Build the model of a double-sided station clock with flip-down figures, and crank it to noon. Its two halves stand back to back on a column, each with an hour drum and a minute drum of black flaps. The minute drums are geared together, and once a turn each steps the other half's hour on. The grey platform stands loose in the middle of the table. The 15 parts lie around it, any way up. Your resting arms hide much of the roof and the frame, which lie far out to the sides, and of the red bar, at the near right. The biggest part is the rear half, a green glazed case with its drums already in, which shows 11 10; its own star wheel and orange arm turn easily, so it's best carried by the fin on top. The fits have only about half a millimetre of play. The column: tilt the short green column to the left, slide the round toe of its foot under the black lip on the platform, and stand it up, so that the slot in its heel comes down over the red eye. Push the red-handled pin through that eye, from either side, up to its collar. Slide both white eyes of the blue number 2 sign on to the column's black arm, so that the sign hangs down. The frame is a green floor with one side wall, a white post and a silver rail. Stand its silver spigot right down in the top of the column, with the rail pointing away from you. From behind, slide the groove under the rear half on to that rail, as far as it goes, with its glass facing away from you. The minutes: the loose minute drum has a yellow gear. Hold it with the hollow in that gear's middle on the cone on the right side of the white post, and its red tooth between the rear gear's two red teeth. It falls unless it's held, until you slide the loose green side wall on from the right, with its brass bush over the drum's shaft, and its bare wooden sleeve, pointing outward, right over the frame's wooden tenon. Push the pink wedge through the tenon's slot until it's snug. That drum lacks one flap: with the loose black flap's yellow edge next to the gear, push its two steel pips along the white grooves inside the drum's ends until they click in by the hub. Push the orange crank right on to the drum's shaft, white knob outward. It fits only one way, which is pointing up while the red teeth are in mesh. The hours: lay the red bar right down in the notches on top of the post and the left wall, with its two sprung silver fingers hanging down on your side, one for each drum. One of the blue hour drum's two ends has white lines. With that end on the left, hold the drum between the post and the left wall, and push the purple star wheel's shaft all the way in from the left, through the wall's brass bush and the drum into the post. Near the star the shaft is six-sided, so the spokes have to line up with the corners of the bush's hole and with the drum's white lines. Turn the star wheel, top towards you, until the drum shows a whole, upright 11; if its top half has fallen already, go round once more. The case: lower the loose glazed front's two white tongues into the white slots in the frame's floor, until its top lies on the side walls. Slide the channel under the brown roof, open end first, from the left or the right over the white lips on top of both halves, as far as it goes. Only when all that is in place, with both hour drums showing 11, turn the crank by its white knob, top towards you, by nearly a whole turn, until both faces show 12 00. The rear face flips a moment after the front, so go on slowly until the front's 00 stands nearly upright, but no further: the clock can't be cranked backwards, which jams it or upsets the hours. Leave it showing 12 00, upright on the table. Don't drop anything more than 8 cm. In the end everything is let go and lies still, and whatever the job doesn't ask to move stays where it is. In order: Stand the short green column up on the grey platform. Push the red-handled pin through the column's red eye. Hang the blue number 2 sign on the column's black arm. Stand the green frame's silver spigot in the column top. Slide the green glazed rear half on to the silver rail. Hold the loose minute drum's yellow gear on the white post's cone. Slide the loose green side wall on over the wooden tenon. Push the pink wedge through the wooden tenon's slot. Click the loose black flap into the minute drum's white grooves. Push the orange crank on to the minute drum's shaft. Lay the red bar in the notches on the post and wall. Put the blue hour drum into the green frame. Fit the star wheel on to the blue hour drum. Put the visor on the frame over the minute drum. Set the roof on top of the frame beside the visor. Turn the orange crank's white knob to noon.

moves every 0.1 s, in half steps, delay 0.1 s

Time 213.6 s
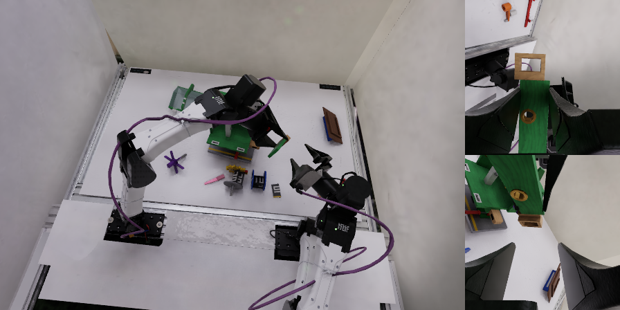C562 R552660339441502581555427542060 L544661348577564501561427531038

R496528505494496498500 L511496481466490483490
R500528506494496500500 L514492486473492486490
R500528506491498501500 L516488491481496487490
R500528506491498501500 L518486496489500490490
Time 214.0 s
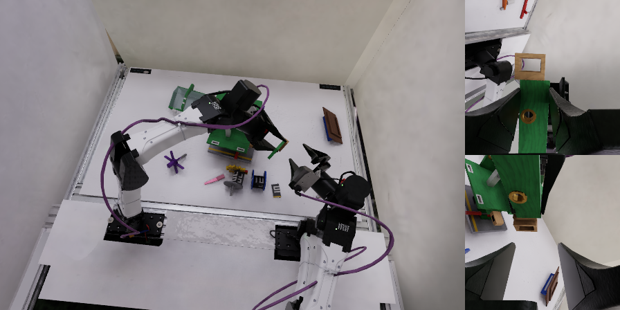C562 R551660339439502579553426542060 L543661345579561498556429543038

R499524504491498501500 L516496497492502493490
R501520503493498502500 L514502497493502495490
R500514500 L512504496495502496490
R498510499 L511506498
